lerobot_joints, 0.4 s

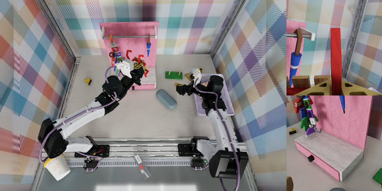R joints -4 56 44 -6 -48 -10, 312 -207 288, 70 68 -22, 69 -72 -6, 81. L joints -46 74 57 28 -9 -10, 322 9 404, 78 -59 18, -62 -75 22, 7. Camera -161 1 954, 50 0 -87, -1 -100 -1
{"right_j1.pos": -4.0, "right_j2.pos": 56.1, "right_j3.pos": 43.9, "right_j4.pos": -6.3, "right_j5.pos": -47.7, "right_j6.pos": -10.5, "right_grip.pos": 87, "left_j1.pos": -46.0, "left_j2.pos": 74.3, "left_j3.pos": 57.3, "left_j4.pos": 27.6, "left_j5.pos": -9.0, "left_j6.pos": -10.0, "left_grip.pos": 7}

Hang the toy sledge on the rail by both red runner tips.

{"right_j1.pos": -4.5, "right_j2.pos": 56.3, "right_j3.pos": 44.1, "right_j4.pos": -1.4, "right_j5.pos": -44.2, "right_j6.pos": -9.9, "right_grip.pos": 88, "left_j1.pos": -47.5, "left_j2.pos": 85.3, "left_j3.pos": 71.4, "left_j4.pos": 22.2, "left_j5.pos": -29.4, "left_j6.pos": -2.2, "left_grip.pos": 0}
